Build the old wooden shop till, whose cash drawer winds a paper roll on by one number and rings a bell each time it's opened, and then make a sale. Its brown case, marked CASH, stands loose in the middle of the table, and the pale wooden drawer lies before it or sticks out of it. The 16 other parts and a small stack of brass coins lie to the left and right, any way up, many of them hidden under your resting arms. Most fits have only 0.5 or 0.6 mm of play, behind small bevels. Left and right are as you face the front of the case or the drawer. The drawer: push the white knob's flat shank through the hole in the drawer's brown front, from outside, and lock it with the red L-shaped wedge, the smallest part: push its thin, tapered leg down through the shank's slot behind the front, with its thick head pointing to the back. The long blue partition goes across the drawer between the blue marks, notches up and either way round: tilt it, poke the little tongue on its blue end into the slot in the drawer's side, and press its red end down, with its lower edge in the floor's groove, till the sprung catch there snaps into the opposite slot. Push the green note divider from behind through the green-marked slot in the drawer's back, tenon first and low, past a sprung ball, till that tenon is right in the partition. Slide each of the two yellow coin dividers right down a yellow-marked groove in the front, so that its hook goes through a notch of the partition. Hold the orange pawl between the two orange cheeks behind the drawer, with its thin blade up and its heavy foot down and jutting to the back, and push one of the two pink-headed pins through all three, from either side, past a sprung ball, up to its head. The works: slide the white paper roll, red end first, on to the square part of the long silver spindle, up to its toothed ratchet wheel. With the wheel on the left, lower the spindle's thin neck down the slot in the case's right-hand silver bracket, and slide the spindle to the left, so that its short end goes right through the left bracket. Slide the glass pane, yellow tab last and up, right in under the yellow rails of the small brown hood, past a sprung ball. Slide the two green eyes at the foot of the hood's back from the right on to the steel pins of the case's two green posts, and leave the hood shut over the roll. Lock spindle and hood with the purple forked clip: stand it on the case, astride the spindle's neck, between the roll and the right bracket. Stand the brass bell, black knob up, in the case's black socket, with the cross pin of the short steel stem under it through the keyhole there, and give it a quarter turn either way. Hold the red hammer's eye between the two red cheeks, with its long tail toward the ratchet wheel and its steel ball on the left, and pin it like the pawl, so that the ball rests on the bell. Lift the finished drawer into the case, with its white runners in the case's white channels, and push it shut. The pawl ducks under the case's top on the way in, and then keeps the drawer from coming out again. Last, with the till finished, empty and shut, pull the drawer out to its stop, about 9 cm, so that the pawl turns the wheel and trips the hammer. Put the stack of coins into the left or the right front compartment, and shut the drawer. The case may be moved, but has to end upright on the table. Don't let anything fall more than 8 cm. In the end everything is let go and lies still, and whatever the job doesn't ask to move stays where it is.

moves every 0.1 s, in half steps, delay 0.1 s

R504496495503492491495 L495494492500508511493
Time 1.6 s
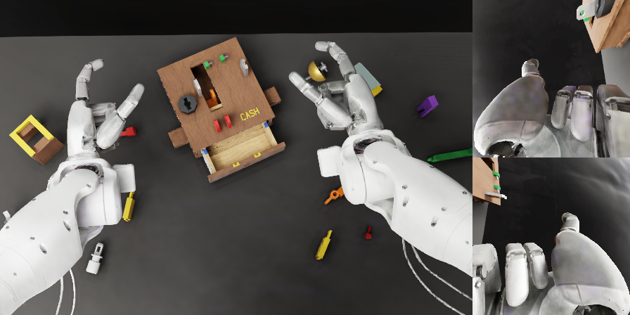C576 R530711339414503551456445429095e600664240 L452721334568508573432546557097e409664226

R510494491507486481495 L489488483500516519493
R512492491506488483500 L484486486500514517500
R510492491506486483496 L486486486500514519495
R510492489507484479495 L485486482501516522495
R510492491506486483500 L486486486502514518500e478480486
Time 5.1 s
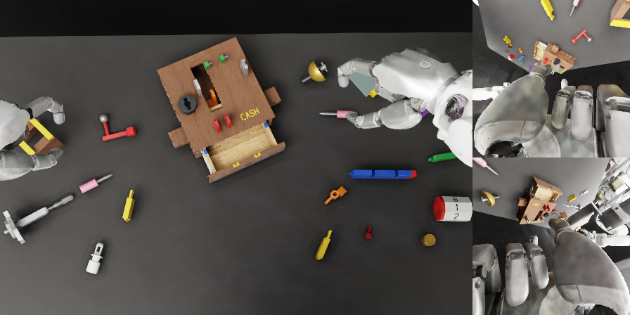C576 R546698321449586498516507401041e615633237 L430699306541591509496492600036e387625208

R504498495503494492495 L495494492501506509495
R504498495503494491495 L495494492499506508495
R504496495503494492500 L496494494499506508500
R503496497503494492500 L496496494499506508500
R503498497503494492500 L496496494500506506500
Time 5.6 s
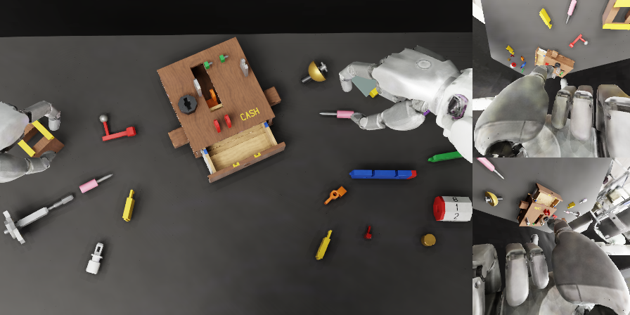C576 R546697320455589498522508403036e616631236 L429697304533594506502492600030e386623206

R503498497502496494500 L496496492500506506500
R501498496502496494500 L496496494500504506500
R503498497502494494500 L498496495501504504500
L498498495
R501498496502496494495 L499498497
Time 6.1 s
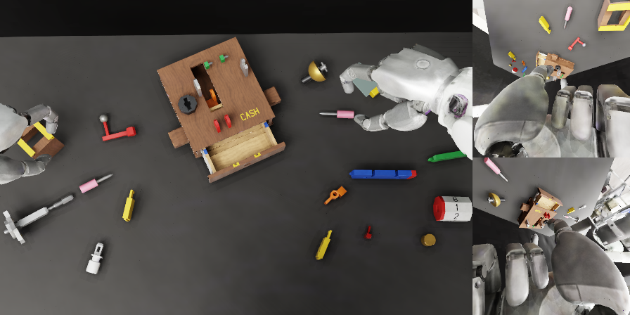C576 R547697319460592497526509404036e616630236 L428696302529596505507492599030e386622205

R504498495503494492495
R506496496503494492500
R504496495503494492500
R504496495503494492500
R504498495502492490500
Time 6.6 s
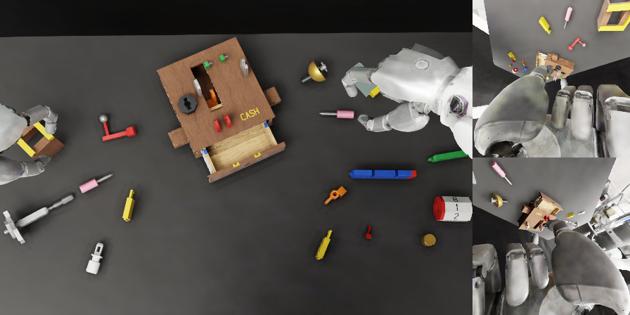C576 R548696318467594498532509406031e616629236 L428696302529596505507492599030e386622205

R504498495503494492500
hold
hold
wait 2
R501508503500500483500 L497510501496502518500
R505518504499500468500 L495518502491502531500
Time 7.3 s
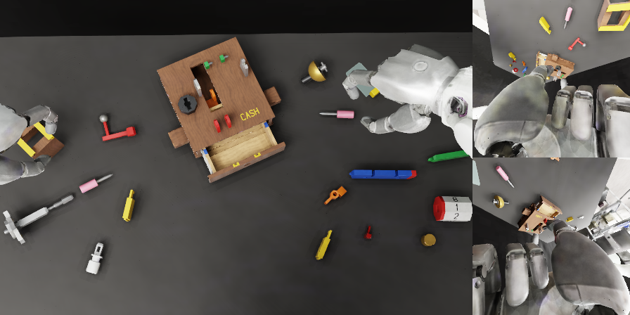C576 R549696317473596498535508407031e616628236 L428696302526596504508494600030e386622206

R503518503500498466500 L496518505490500533500
R503518503499498468500 L494518504490500533500
R499510502500500481500 L499510504495500519500
R501510503500500483500 L499510502496500516500
R505516504498500476500 L496514501494500523500
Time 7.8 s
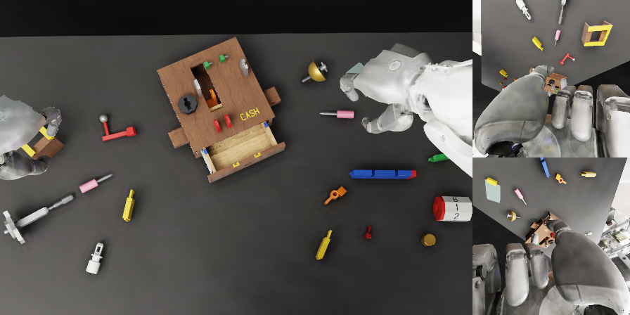C576 R550701318501600497536497407031e611625241 L426701303499600496508504600030e391618213

R501512503499498478500 L499512504494502521500
R501510503500498481500 L499510504495502519500
R503512503501500479500 L495512502495500519500
R502510501500500481500 L497512503496500518500
R500508500499500485500 L497510501495500515500
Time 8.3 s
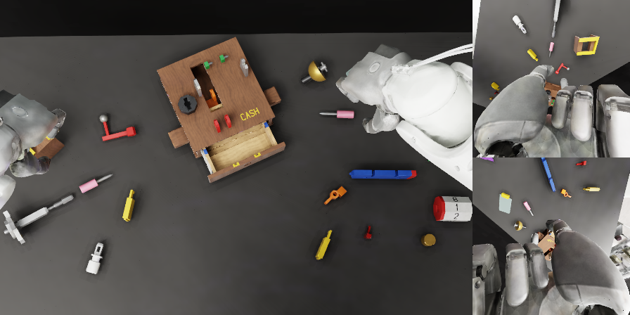C576 R551704319519598498536491407031e607624245 L426704303482598492508510599030e394616219

R501508503499500485500 L497508501495500513500
R501508503500500487500 L499508502498500512500
R502508501500500489500 L499508502498500512500
R502508501500500487500 L497508501496500511500
R502506501500500487500 L497506501496500511500
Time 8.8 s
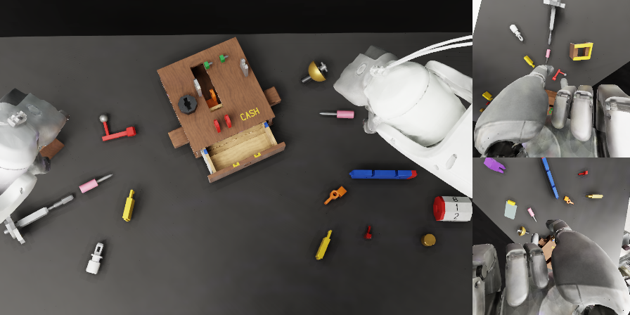C576 R551706320531595498534487407031e603623249 L425706304470595488506514599030e398615223

R502506501500500489500 L500506500497500509500
R502508501500500489500 L500508500497500509500
R502508501498498489500 L497508501496498511500
R502506501498498489500 L499508502498500510500
R500506500500500489500 L499508502498500510500
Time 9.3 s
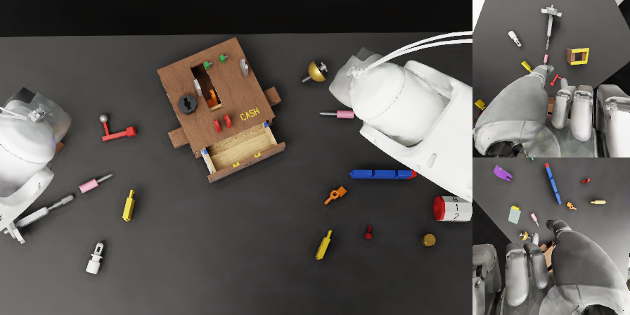C576 R552708320541591497533483407031e599623251 L425707304461591485504518598030e402614227

R502508501500500487500 L497506501496500511500
R502508501500500489500 L499506502496500511500
R500506500500500494500 L500506500497500508500
hold
hold
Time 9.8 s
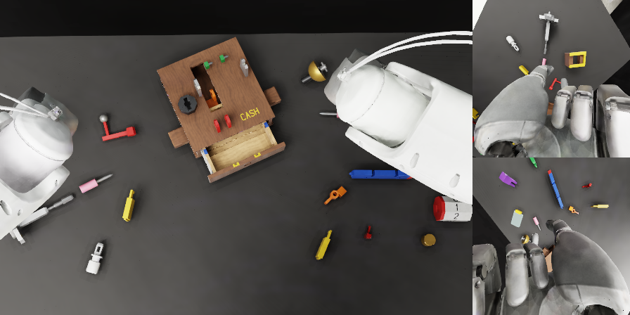C576 R552709320548588498531480407031e595623253 L424709304453587483503521598030e405614230

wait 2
R503498499501486492500 L497498501500512506500
R506494500504474484500 L494496500499526515500
R504492501504470484500 L496492499500532517500
R504494501501470485500 L496492499499532515500
R504494501504470484500 L496494501499530515500
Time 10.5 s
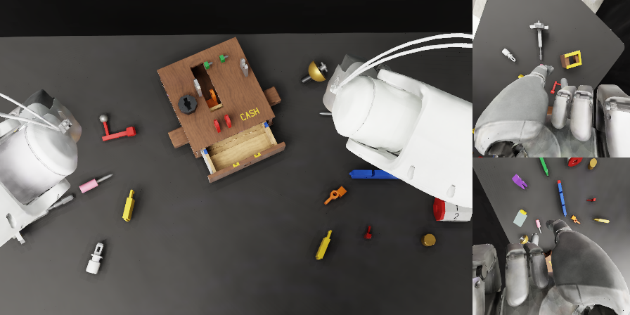C576 R553709320558581511548477415031e594619253 L423708304441580494522523595030e406611231

R504494499504468484500 L496494501498530516500
R504494499503470486500 L496494499498530516500
R506492502504470484500 L496492499498530516500
R506492500502470484500 L496492499498530516500
R504494499504470484500 L496494501499532515500
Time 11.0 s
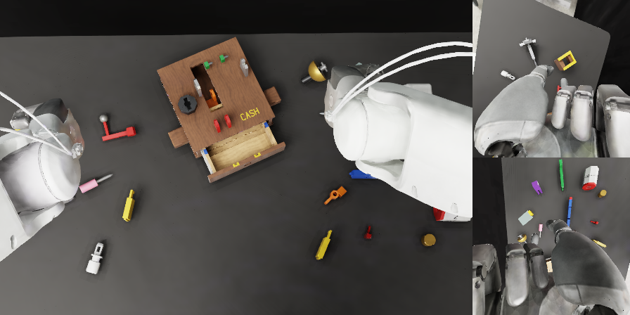C576 R555707320563572529565471430031e593615253 L422707303430571510542529586030e408607231

R502496501503482492500 L498496499499518508500
hold
hold
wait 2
R500470500500500500490
R500440500500500500490
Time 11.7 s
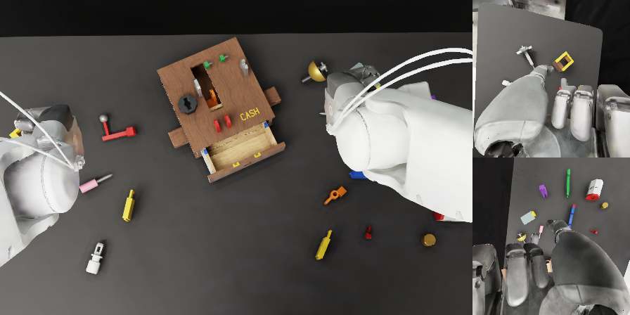C576 R555704320563568537571468437024e593612252 L422706303428567517549532581030e409605231

R499460502
R500490500
hold
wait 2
R486512497498502506500e496508505
R448542492494504521500e488528517
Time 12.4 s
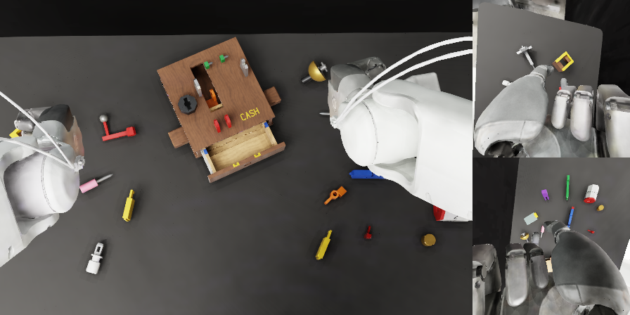C576 R555700320563569537571469437020e593610251 L422706303428567517549532581030e409605231

R401574486491508542500e480552527
R368596476489516555500e471576532
R353604466486528563500e468594529
R357602459483540564500e468604523
R376594460480548561500e470604513
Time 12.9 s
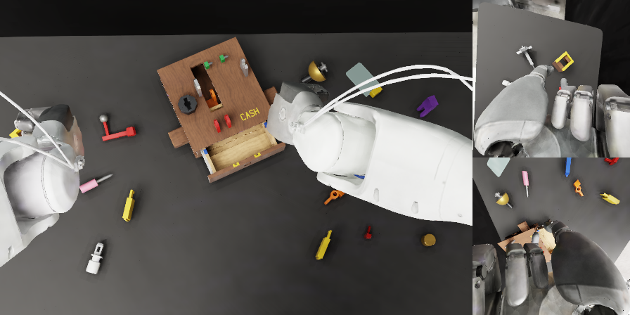C576 R524721314529594521566496425020e588626257 L422706303428567517549532581030e409605231

R403584461480550550500e473594503
R434566470481544534500e478574496
R465540479487528519500e487546495
R488514491495510507500e497516497
hold
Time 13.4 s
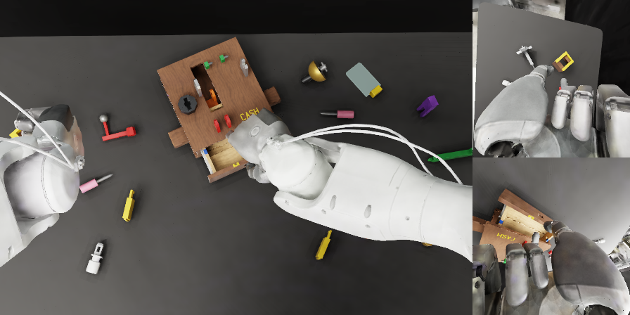C576 R505737307499600502536502407020e582646258 L422706303428567517549532581030e409605231

hold
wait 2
R498508499
R498514499
R498514499
R500512500
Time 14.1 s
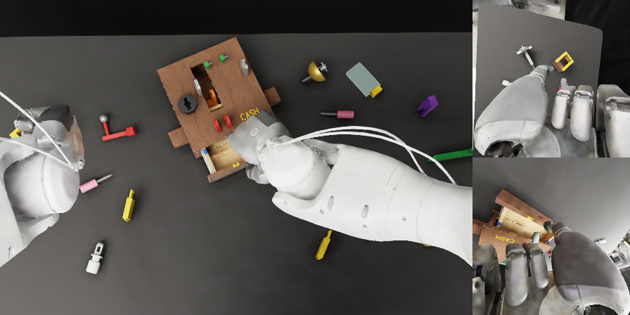C576 R505739307499600501535502406020e581647258 L422706303428567517549532581030e409605231

R500510500
R500510500
R500510500
R500510500
R500508500
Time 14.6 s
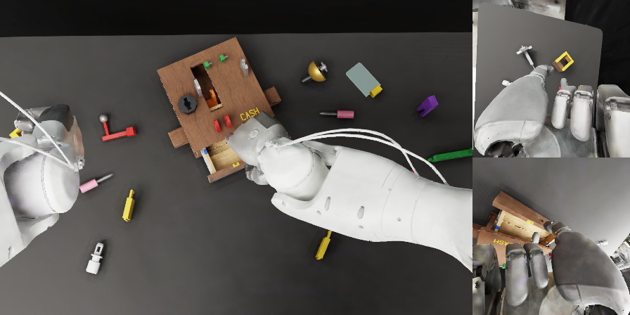C576 R505742307499600501535502406020e580648258 L422706303428567517549532581030e409605231

R500508500
R500508500
R501506498
R500506500
R502506501
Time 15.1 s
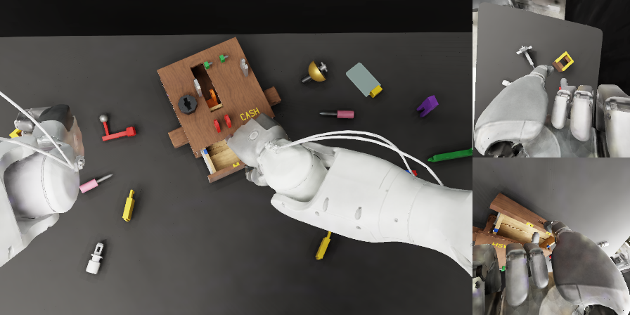C576 R505744307499600501535502406020e579650258 L422706303428567517549532581030e409605231

R500506500
R500508500
R500508500
R500508500
R500506500
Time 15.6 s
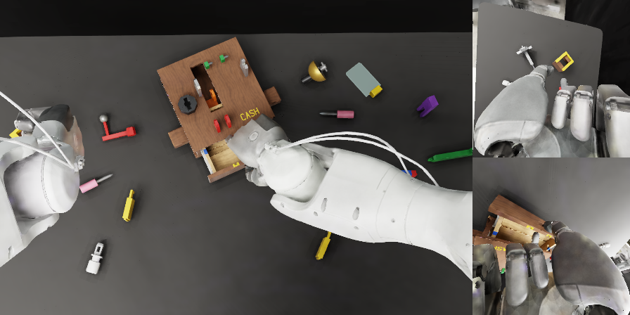C576 R505745307499600501535502406020e579651258 L422706303428567517549532581030e410605231

R500502500502500501480
R500500500502500501480
hold
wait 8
R506500489
R510500478
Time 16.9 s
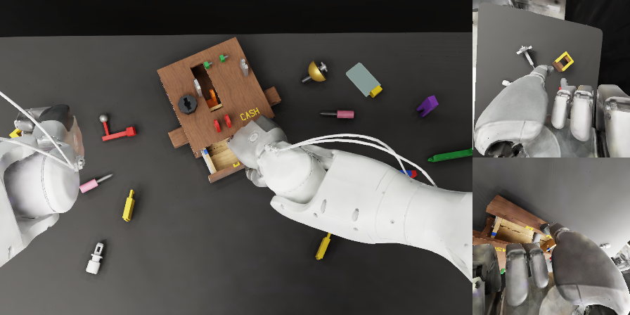C576 R505746307498600502535503406006e579651258 L422706303428567517549532581030e410605231

R513498475
R508498484
R507500486
R510500478
R513498477
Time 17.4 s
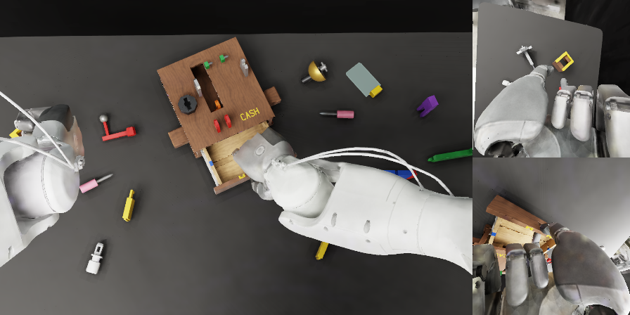C576 R507746301498600502535502406006e583650256 L422706303428567517549532581030e410605231

R507498486
R507500486
R510500478
R513498477
R507498486
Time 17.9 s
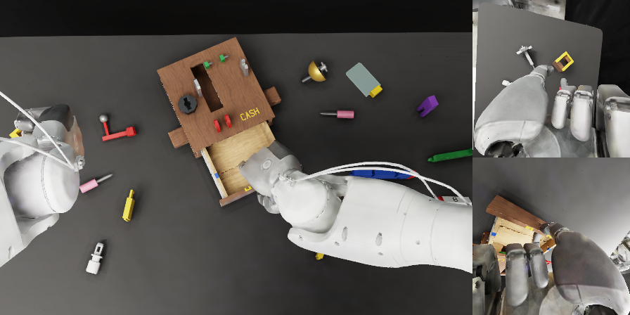C576 R510746295498600502535502406006e587649255 L422706303428567517549532581030e410605231

R507500486
R510500478
R513498477
R507498486
R507500486
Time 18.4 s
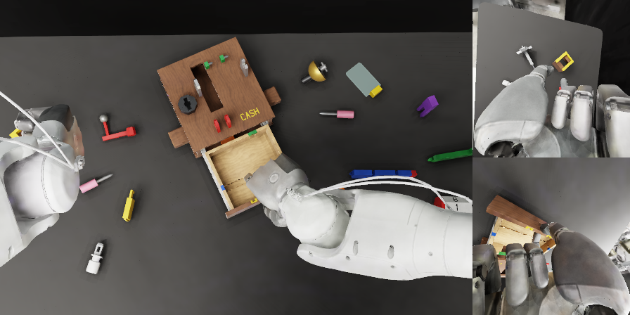C576 R513746290498600502535502406006e591649254 L422706303428567517549532581030e410605231

R510500478
R513500477e522506487
R508498484e517508487
R508500484
R510500478
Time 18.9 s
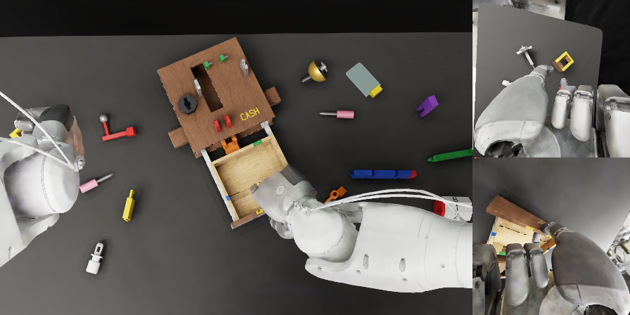C576 R515746285498600502535503406006e595650251 L422706303428567517549532581030e410605231

R511502474
R508500484
R507502486
R509504482
R509504480e519512483
